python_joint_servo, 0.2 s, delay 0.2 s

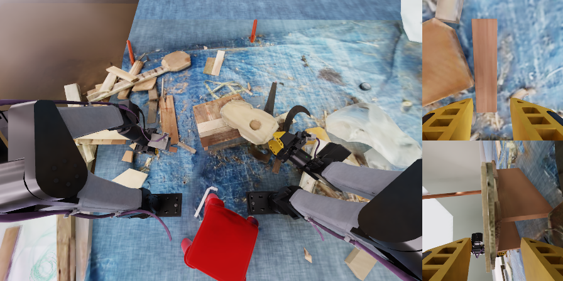R joints -46 82 13 1 -79 25, 233 -237 122, 75 64 -17, -15 -8 -98, 47. L joints 13 101 47 -43 12 114, 236 250 26, -7 -23 -97, -98 18 3, 34. Camera 56 20 596, 34 -2 -94, -2 -100 1
right.servo_j([-0.799, 1.435, 0.232, 0.022, -1.382, 0.435])
right.gripper.move(0.047)
left.servo_j([0.222, 1.769, 0.826, -0.756, 0.205, 1.985])
left.gripper.move(0.034)

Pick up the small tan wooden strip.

right.servo_j([-0.635, 1.499, 0.233, 0.216, -1.428, 0.529])
right.gripper.move(0.046)
left.servo_j([0.226, 1.809, 0.801, -0.663, 0.216, 1.995])
left.gripper.move(0.033)
